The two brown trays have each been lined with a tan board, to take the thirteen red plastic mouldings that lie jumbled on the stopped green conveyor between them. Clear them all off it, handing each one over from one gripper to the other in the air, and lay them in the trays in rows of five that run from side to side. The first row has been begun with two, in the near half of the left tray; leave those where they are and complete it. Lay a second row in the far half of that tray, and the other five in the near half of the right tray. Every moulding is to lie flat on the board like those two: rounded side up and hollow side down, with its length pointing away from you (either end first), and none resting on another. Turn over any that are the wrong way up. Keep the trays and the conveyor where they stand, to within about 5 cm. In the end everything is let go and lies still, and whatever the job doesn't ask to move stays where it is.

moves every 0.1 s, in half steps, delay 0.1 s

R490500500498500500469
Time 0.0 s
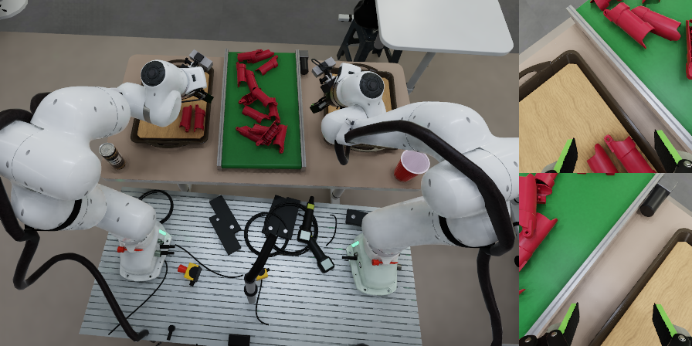C565 R559744431484585550581482556088e602637306 L446744438518586547585511448088e397637313

R478498501496498500469
R448496504490496500472
R426496509486496501481
R398494513480494501491
R386494513476494501500
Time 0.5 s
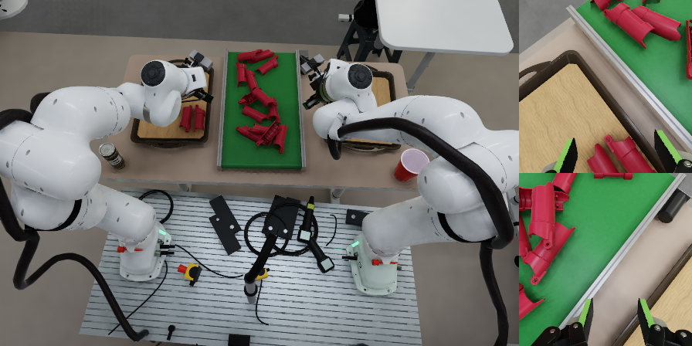C565 R547744431482588543579487560057e600637310 L446744438518586547585511448088e397637313

R378492514474494503500
R379492516476494503500
R396494513480494503500
R414494510482494501500
R446494506488496501500
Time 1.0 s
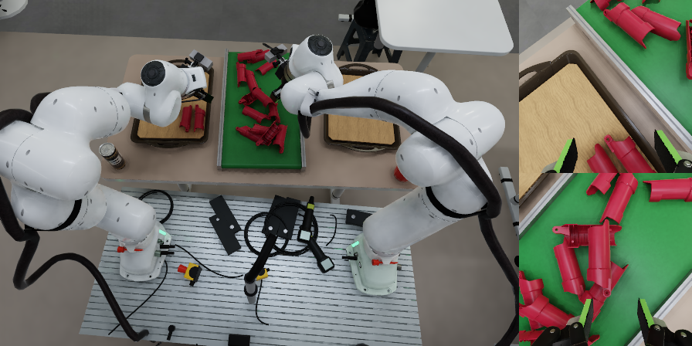C565 R518742434478595524575501566057e592639325 L446744438518586547585511448088e397637313

R464496506492498500500
R486500503
R496500500
hold
hold
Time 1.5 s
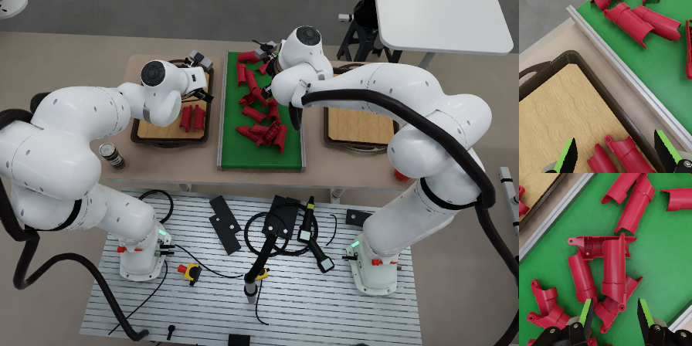C565 R512742435478596519574504567057e590641331 L446744438518586547585511448088e397637313

R498512500
R494526502
R490546504
R488554507
R492546504
R494534504
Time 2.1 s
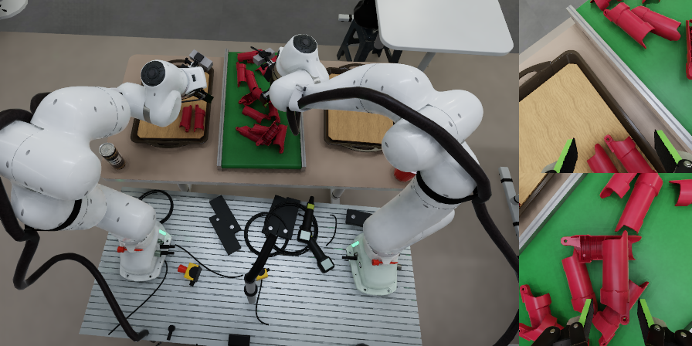C565 R511751435478596518574504567057e588642335 L446744438518586547585511448088e397637313

R496518502
R496514502
R498506500500500502460
R498502500500500502460
R498500500500500500460
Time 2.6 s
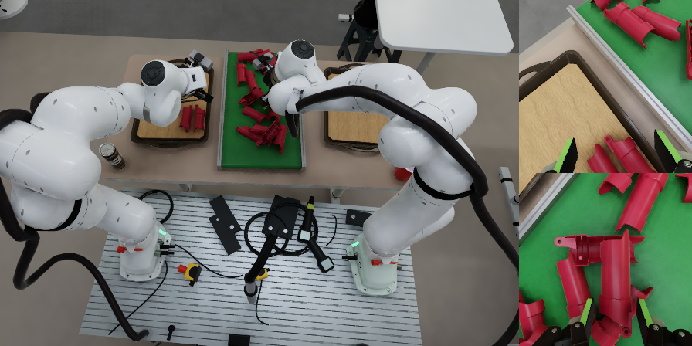C565 R510755436477596519574505567050e587644337 L446744438518586547585511448088e397637313

R500500500500500500460
R500500500500500500461
R500500500500500500461
R500486500500500500461
R502474500
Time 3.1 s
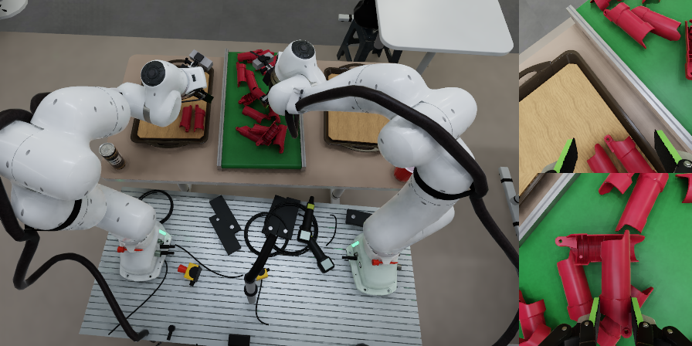C565 R510755436477596519574505567039e587643337 L446744438518586547585511448088e397637313

R500452496502500500490
R498442492506502498490
R483442477522508497490
R470448465538512494490
R464466458546514494490
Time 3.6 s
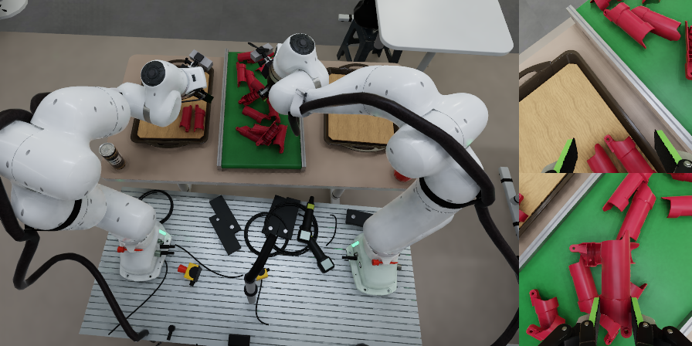C565 R507742434479593529576497565039e589641330 L446744438518586547585511448088e397637313

R474482467536512496490
R477484479534512496490
R475482479532510499490
R471476469540510498490 L506494498498496496469
R468476467544512498490 L512488497496492494469
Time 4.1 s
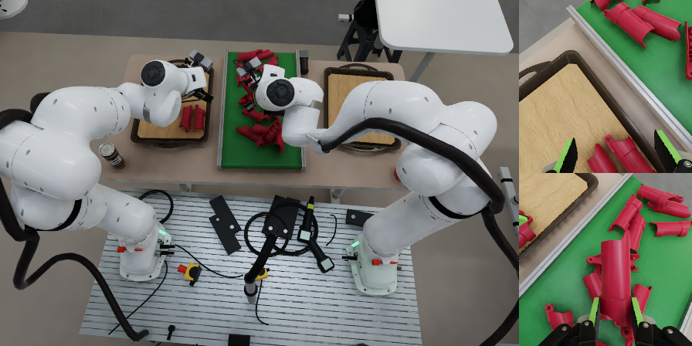C565 R500737426485581556581477554039e590639322 L446744438518586547585511448088e397637313

R473484473536510500490 L532472493489480488472
R481490483522506501490 L544460488485470483482
R496496498508502500490 L559444483479460477492
L567436481475452471500
L577430478473448471500
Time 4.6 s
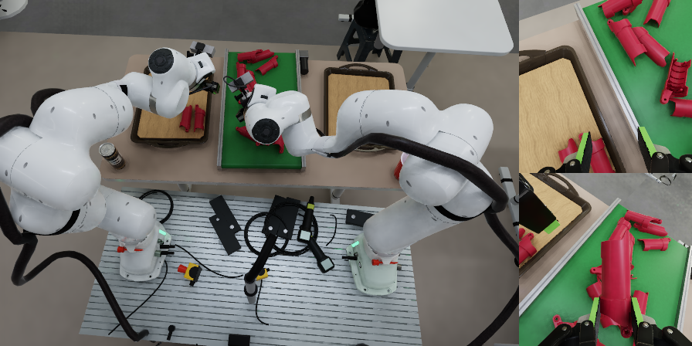C565 R495733421490565575584465542039e589638319 L456735436520589541596491472057e398637310

L577428480471448473500
L573432481471446475500
L573432483471448477500
L563446485475456483500
L550456490477464485500
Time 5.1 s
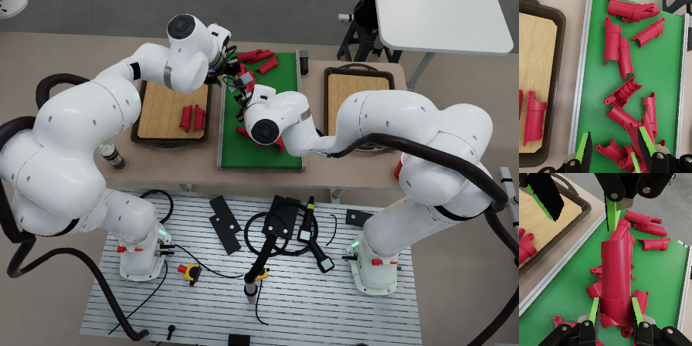C565 R494733421490565575584465542039e589638319 L474718430525592530593468520057e401637308

L530470495486476491500
L520480495492486494500
L510492498498494498500
hold
hold
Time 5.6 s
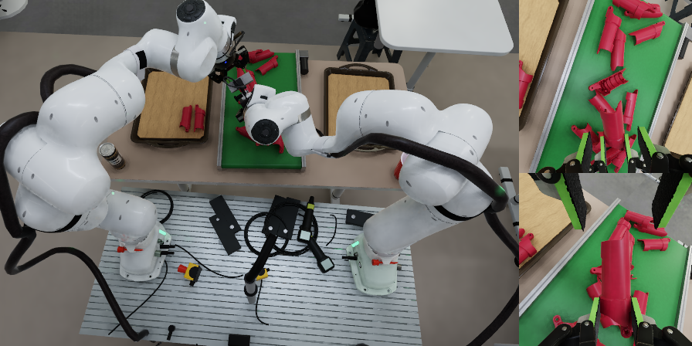C565 R494733421490565575584465542039e589638319 L482711428527593525584465542057e403637311

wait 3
L502516506
L506530510502498502500
L511550514
L513556515504498502500
L511548514
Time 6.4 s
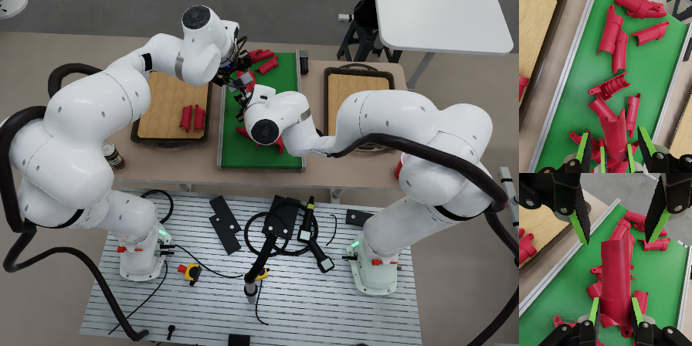C565 R494733421490565575584465542039e589638319 L483718431526593526584465542057e404637314

L509536512
L506518506
L502512504
L500506502500500502460
L500502500500500502460
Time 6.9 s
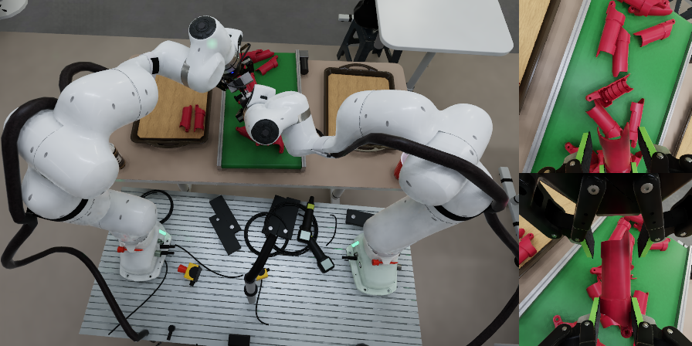C565 R494733421490565575584465542039e589638319 L485725433525593526584465541056e406637318

L500500500500498500460
L500500498500498500460
L500500498500500500464
L500500498500500500465
R500498500500500500518 L500500498500500500465
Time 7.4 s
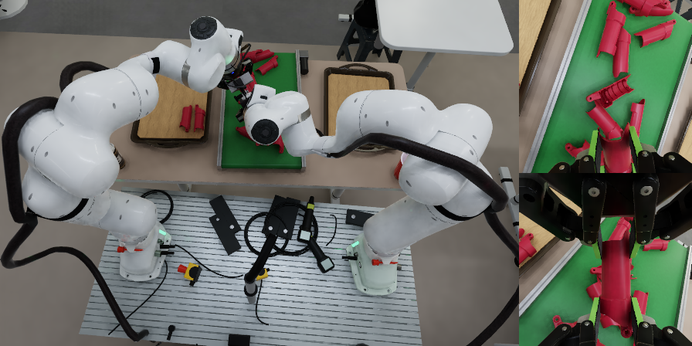C565 R495733421490565575584464542039e589638319 L485725433525593527584466542036e406637319

R500498500500500500518
R502490490500500500518 L494496506
R503482478500500500512 L489492515
R507474470498498496500 L479492519
R511474469496496492500 L475496517496502502490
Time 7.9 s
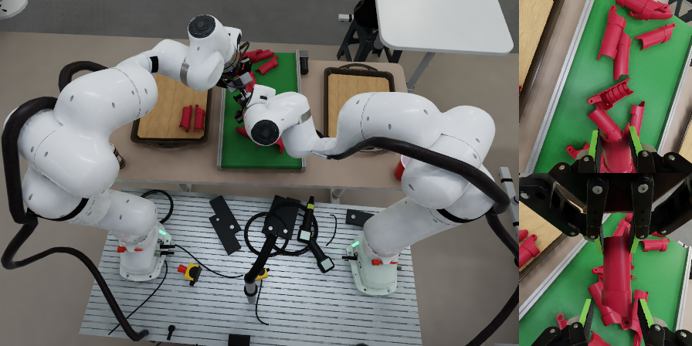C565 R494731418490565575583464542057e590638317 L483725434525593527584465542036e406637319

R508490492489484478500 L460510512490508504490
R504506510484472465500 L446518510488512509490
R501520530478462455500 L424534507482516511490
R496522534478460457500 L414540504480520511490
R497516524483472471500 L446526502486514507490
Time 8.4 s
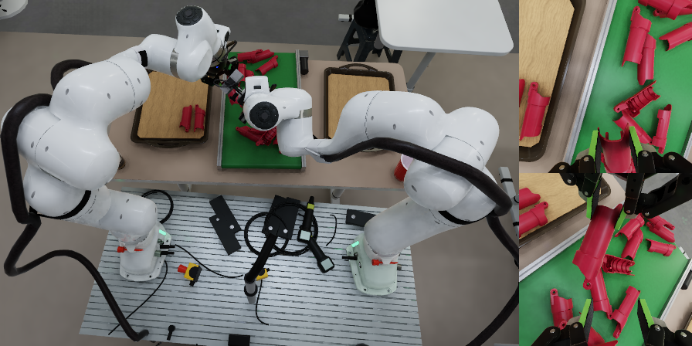C565 R495731419493575565560451563057e590638317 L469730436520597515590476537036e405637322

R497516528483466469500 L444526503486514507490
R499520530480456463500 L428538495480520511490
R497518528481470473500 L432530503484514507490
R496518534481466475500 L436528511486514505490
R497522532478452465500 L434536493482520507490
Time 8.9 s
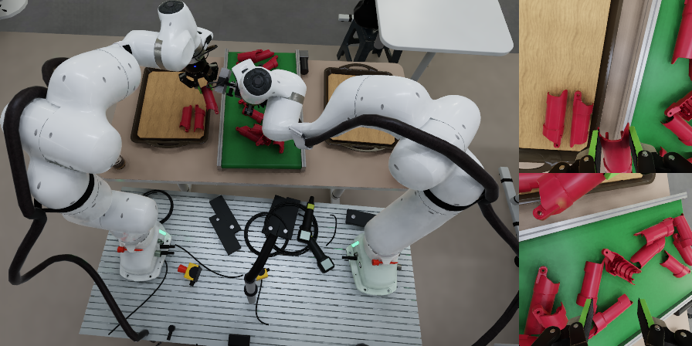C565 R495735427497586552522450584057e586641328 L452738437514599500595486527036e404638328

R498530546468442463500 L394554499474522509490
R494530554468442467500 L390554509474524509490
R494528546467440471500 L408546500474524507490
R494526542467440473500 L412542500476522507490
R494522540469444477500 L422536502480516505490
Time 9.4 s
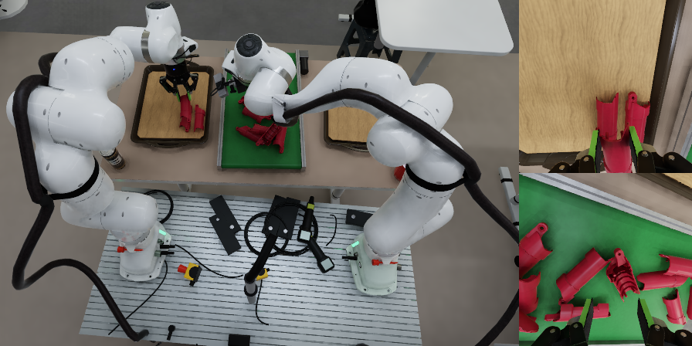C565 R495743438504596529463475589057e580648343 L428751435505597477600497509036e402641339

R496522540471448481500 L436530503482514503490
R495514526479464489500 L464516502488510501490
R495506516486478495500 L474510501494506500490
R498498504494490498500 L488502503
L496500500
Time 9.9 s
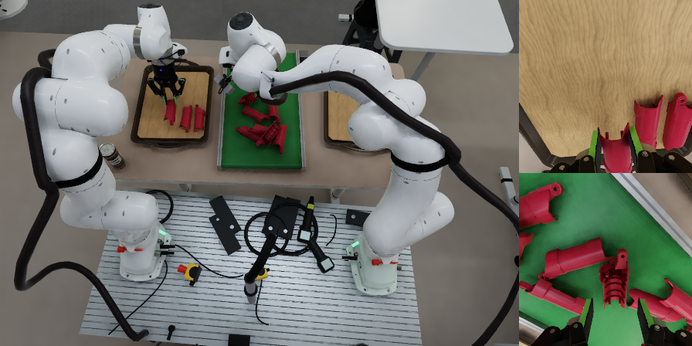C565 R494747445509599513432496574057e575658356 L416756435501594466600499500036e401643347

hold
hold
hold
hold
hold
hold
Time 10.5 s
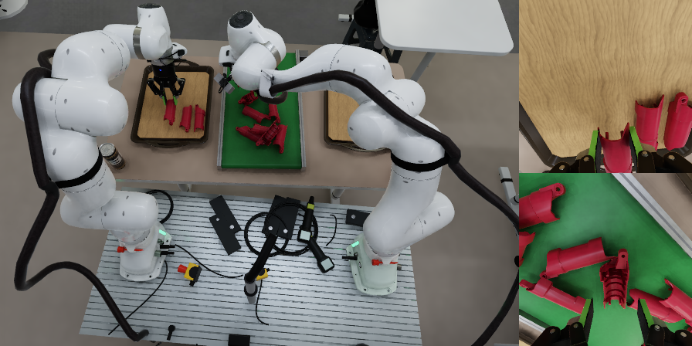C565 R494747445508599512432497573057e574659356 L416756435500594466600499500036e401643348

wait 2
R500514502498498498500 L502512500500502502490
R502528504498498496500 L502524498
R502544508498500494500 L504538498502502502490
R502548510500500494500 L502542500
R500540508 L500536500
R498532506 L500530502
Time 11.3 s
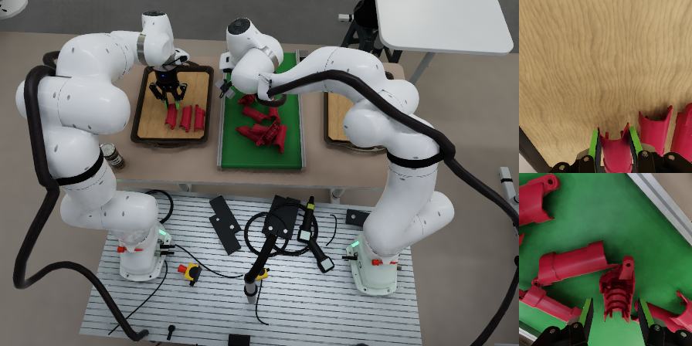C565 R495756445512599510431501573057e573662359 L416763435499594466600501498036e401644350

R500518504 L500518502
R500512502 L500512500
R500504504502500500460 L500504500
R500502504502500500460
R500500504502500500460 L500502500502500500514
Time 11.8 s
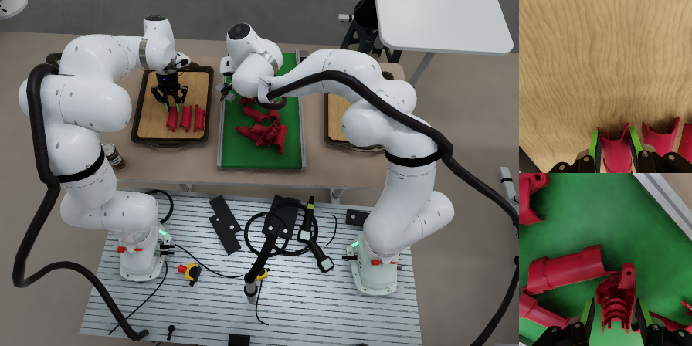C565 R495760446512599510431501573055e572663360 L416767435499594466600501498036e401645351

R500500502502500500460 L500502500502500500507
R500500502502500500460 L500502500502500500507
R500500502502500500460
R500486502502500498460 L502486500
R500472500 L500472500
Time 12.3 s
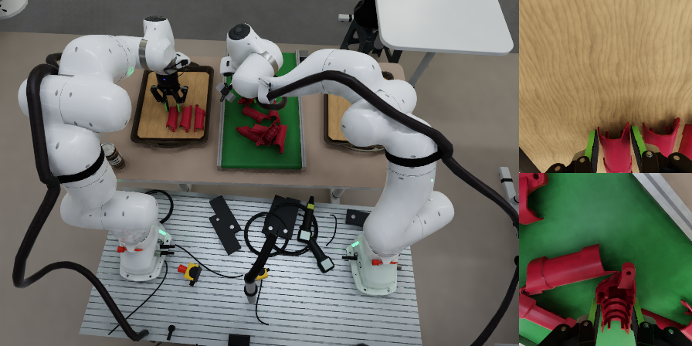C565 R495760446512599511431500572040e573663360 L416767435499594467600501498042e401645350

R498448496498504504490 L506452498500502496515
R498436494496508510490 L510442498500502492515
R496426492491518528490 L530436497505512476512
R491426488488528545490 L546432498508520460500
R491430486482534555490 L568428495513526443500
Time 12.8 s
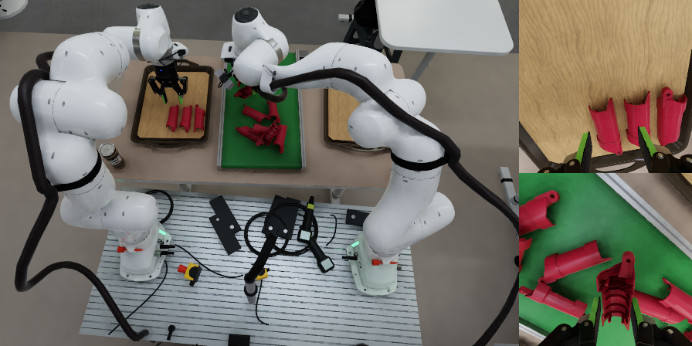C565 R493745446499600507440494579035e576658356 L421753435508595470599489491057e401642344

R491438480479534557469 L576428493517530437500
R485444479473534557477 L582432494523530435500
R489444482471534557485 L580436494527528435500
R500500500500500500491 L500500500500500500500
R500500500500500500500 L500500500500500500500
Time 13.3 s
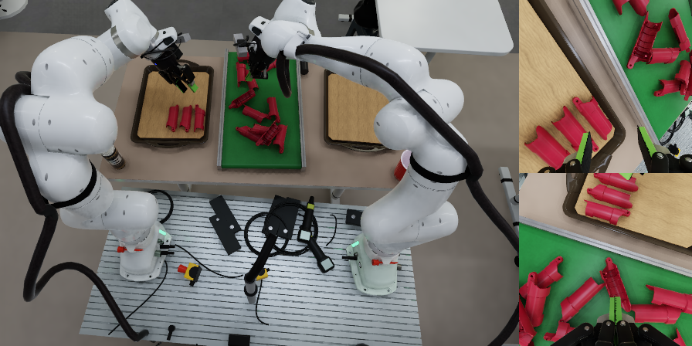C565 R492731443456590496469490595000e588649350 L438737434547586478578448465057e399639333

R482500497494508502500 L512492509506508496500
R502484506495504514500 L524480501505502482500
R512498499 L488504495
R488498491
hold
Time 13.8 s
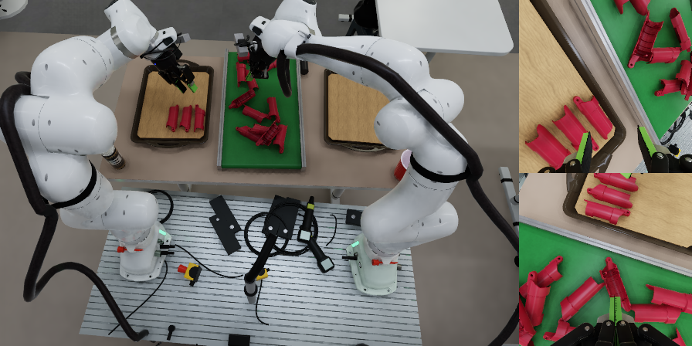C565 R491731443455589495471491595000e588649350 L438737434547586479577448463057e399639333

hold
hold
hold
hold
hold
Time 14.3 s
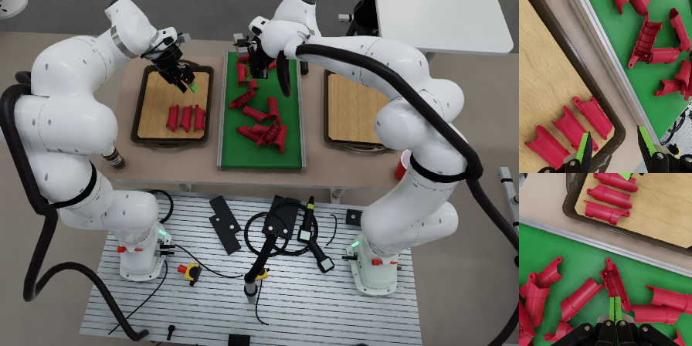C565 R491730443455589495471491595000e588649349 L439737434547585479577448463057e399639333

hold
R506502498498508500540
R512506493496514500540
R523512487490532500540
R531516483486548503540
R541520478484558505537
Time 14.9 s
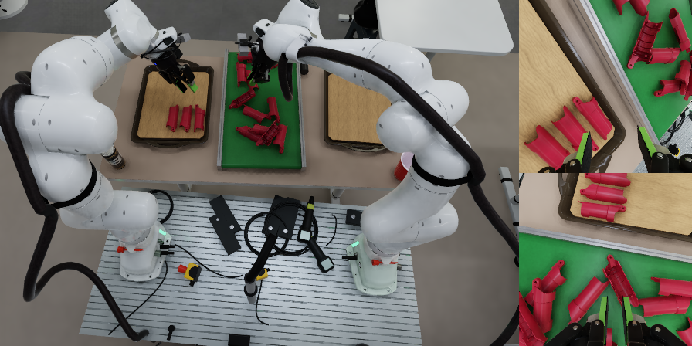C565 R494732441455589497488497599025e589647346 L439737434547585479577448463057e399639333

R545524474482562505528
R547524472480564507519
R545522474480564509510
R545522474478564511500
R547524474478562511500
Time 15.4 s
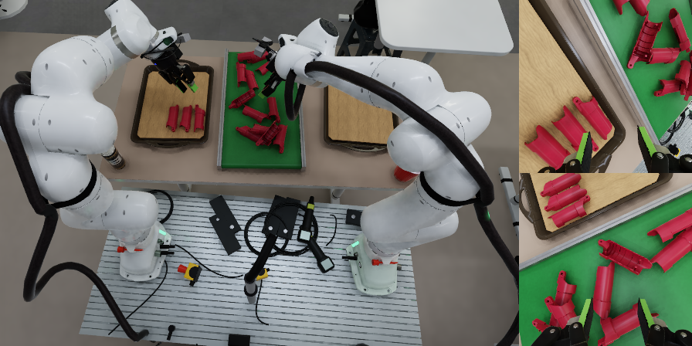C565 R506738435451587508543516589057e591641332 L439737434547585479577448463057e399639333

R545522476479562513500
R545522474479562513500
R545520474479562515500
R545522474477560517500
R541520476479554519500
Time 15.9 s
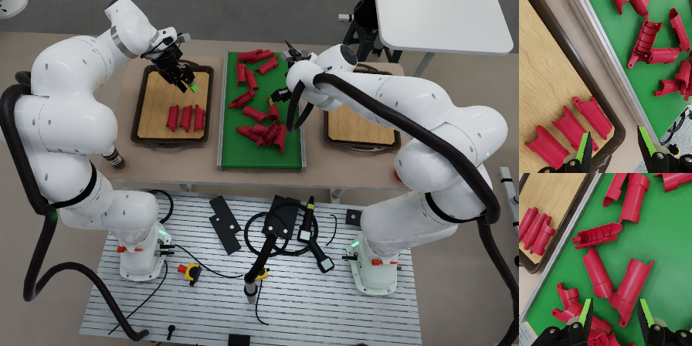C565 R518744428449584519580539546057e592638321 L439737434547585479577448463057e399639333

R537518478481548517500
R523510487489534513500
R514506489492522508500
R502500498496510504500
hold
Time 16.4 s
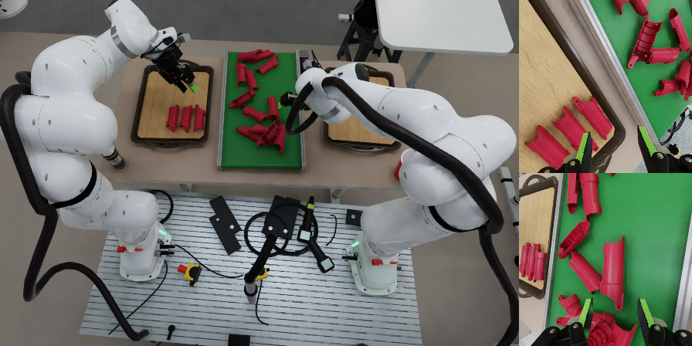C565 R525747424447581525584552513057e593637315 L439737434547585479577448463057e399639333

hold
hold
hold
R492504508500500498500 L504498500498498500500
R485510519500500494500 L508494500498496500500
R469528533498502490500 L520488501494490502500
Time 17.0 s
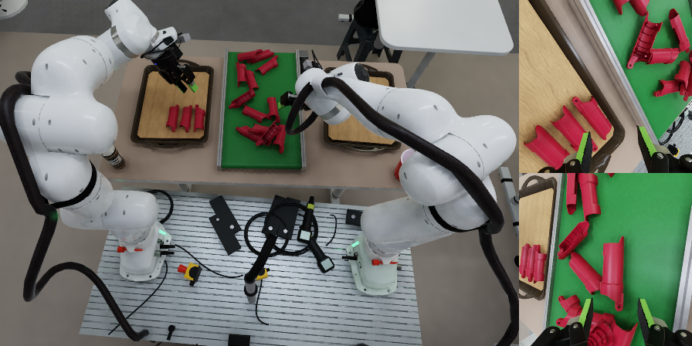C565 R524747425447581525585551512057e592638316 L439736434548585478577448464057e399639333

R458540544495504488500 L528482501490486504500
R461546534496502492500 L540474500486480507500
R473540521 L544468502484476507500
R484530507 L556462503480470509500
R482524505 L566458503476464511500
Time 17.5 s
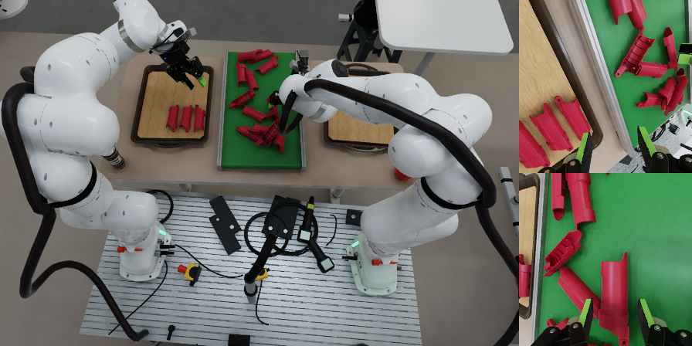C565 R516757431453585523588546510057e590641331 L448730435548585477584448485057e400639334

R486518503 L574454505474462511500
R492512504 L572452503474462511500
R498504504500500500460 L566452503474464511500
R498502502500500500460 L566454503475464513500
R498502500500500500460 L558462505479468513500
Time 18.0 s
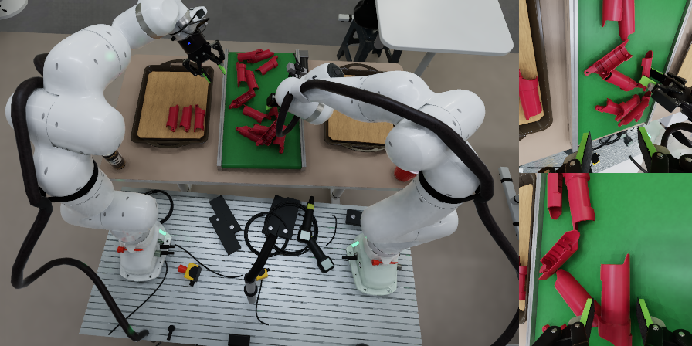C565 R514760432453585523588546510050e589642335 L466718435549583474587457526057e403640337

R498502502500500500460 L552466506482474511500
R498502502500500500461 L538474502486480507500
R498502502500500500461 L530480501488484507500
R502488500500500500461 L518488501492488504500
R504474500 L512492501494492504500
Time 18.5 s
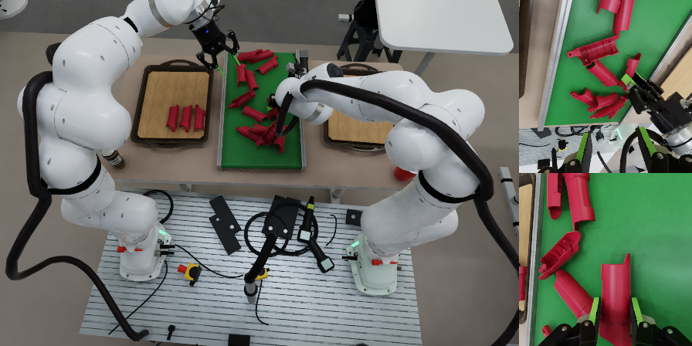C565 R514760432453585523588546510039e589642334 L478711436548583472582468548057e405641341

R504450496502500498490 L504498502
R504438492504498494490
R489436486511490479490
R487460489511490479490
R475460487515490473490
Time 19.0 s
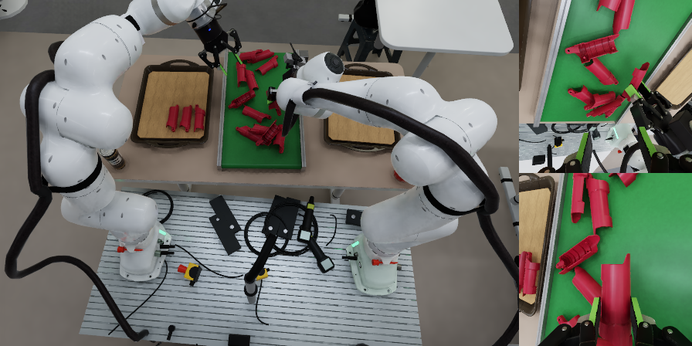C565 R513747431458587527591538516039e590639326 L479710436548583472581470551057e406642342

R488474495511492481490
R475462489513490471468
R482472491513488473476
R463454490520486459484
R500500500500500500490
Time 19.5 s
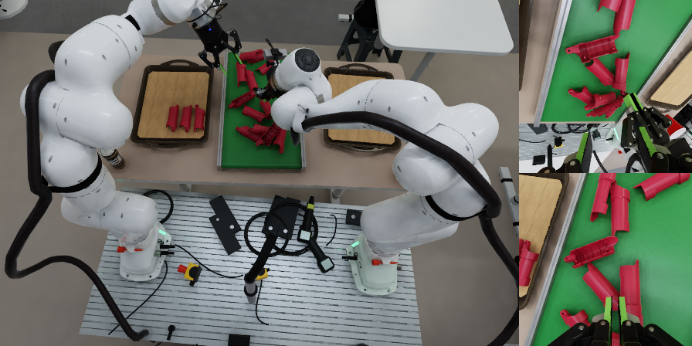C565 R506739429475591534594514531006e590639322 L479710436548583472581471551057e406642342

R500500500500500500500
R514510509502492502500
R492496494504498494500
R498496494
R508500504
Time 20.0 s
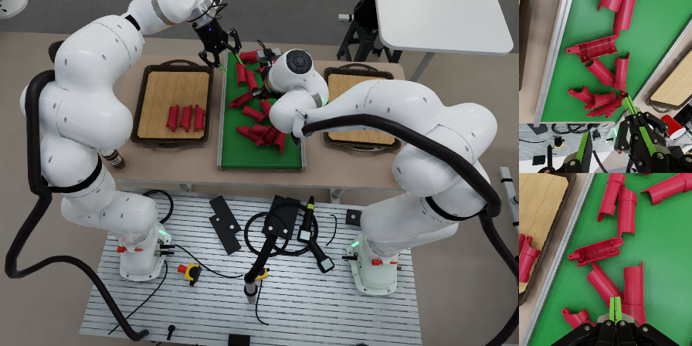C565 R504738428477590536594511533000e589639321 L479710436548583472581471551057e406642342

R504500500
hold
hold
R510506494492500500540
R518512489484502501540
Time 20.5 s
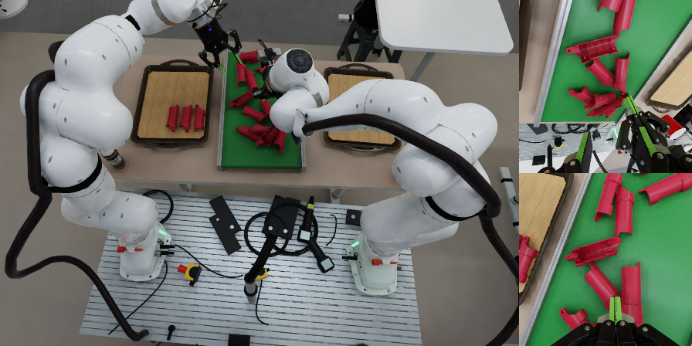C565 R505739428477591535594511533001e589639322 L479710436548583472581471551057e406642342

R535524482466504502540
R543532476454504502540
R533526480460502504537
R520518491476502503528
R506508494490500500519
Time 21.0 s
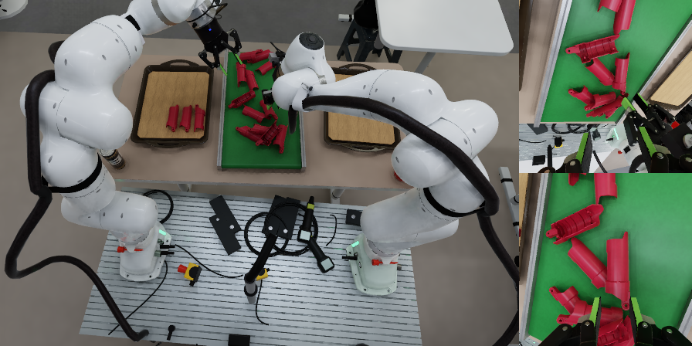C565 R514745423477597508595520525042e590639325 L479710436548583472581471551057e406642342

R502502498496500500510
R498498504
hold
hold
R496516502 L502500500498498502500
R494532504500500502500 L502500500496494504500
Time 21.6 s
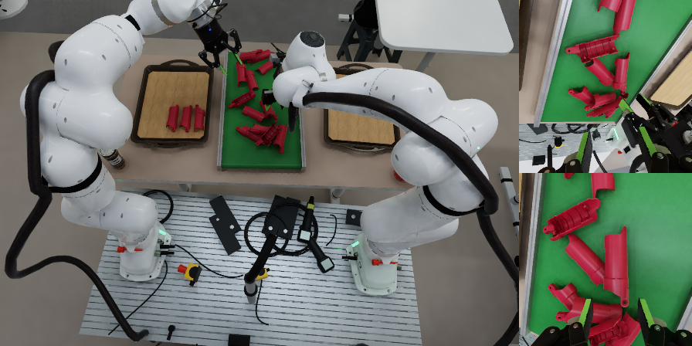C565 R514746423477597505595521524057e590640327 L479710436548583472581471551057e406642342

R490550506 L504502500495488512500
R488556507 L504502502491484518500
R488546503 L508502502489476525500
R490536502 L510502502485470527500
R494522500 L510502502487470529500
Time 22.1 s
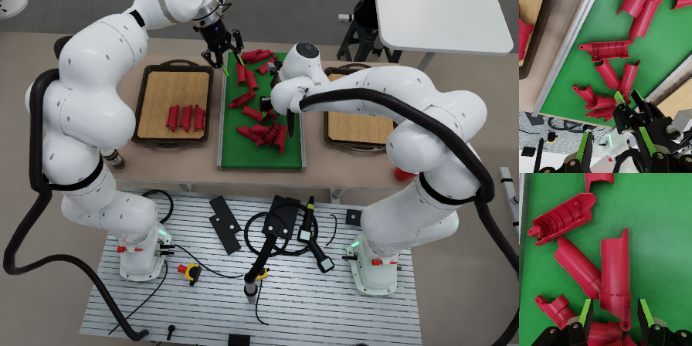C565 R512757424476597505594522524057e590642334 L480711436540588473574487565057e407642343

R496514500 L510502502487470531500
R498506500500498502460 L508502502491472526500
R500502502500498500460 L506500500493478520500
R500500502500500500460 L502500500495486512500
R500502502502500500460 L502500502496492508500
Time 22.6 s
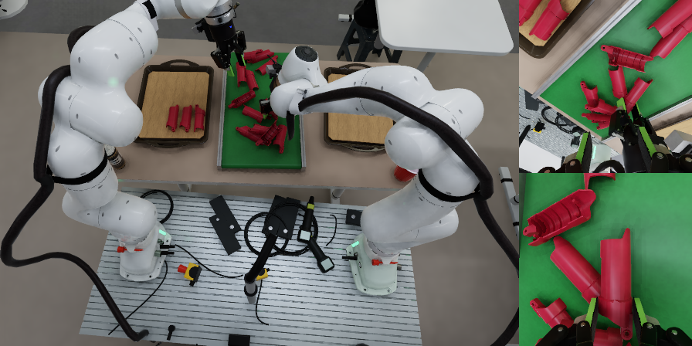C565 R511759424476597505594522525043e589642336 L482712436526593473557507582057e410644347

R500502500500500500460 L502500504498496504500
R500502500500500500460
R500500500500500500460
hold
hold
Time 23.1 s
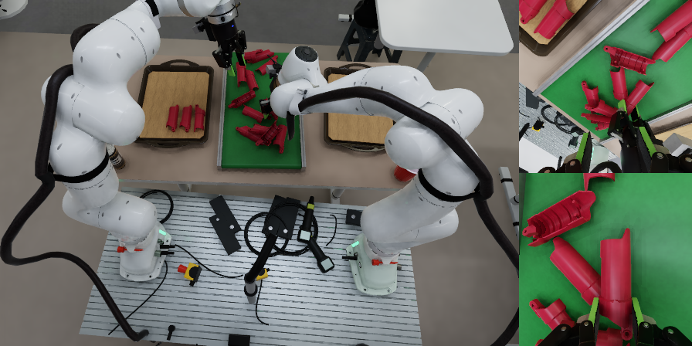C565 R511759424476597505594522525040e589642336 L482711436525593473555509583057e411645348

hold
hold
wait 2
R500488500
R502474500
R502448498502496500490
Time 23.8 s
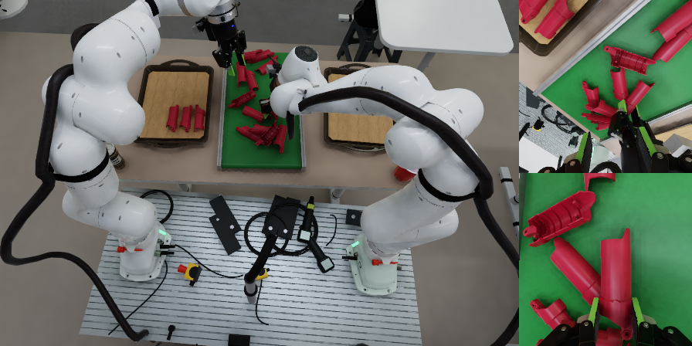C565 R511759424476597505594522525040e589642335 L482711436524593473555510583057e411645348

R502432496502492500490
R488422495508474502490
R476422497514456503490
R462424496520444503490
R460426492522438501490
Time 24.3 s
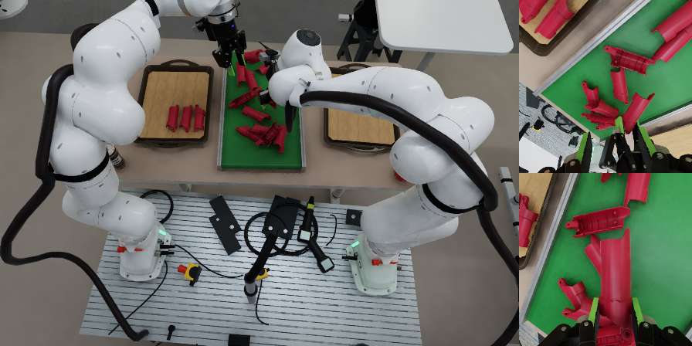C565 R508741424473596508585520549040e590640327 L482711436524593473555510583057e411645348

R462438492520444501490
R468448495518452501490
R480468499512468501490
R486480497508482502490
R498492498504492500490
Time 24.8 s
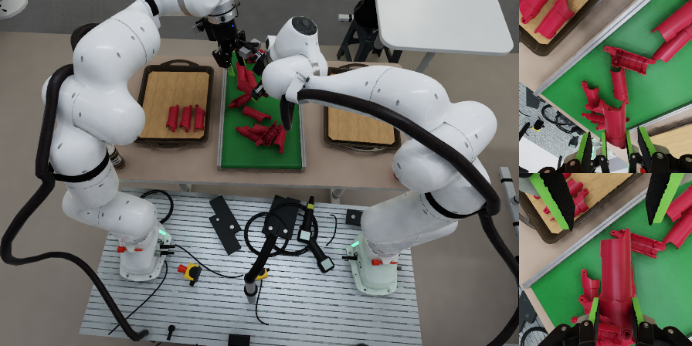C565 R499728423469594511557510581040e590639323 L482711436524593473555510583057e411645348

R500496498
hold
hold
hold
hold
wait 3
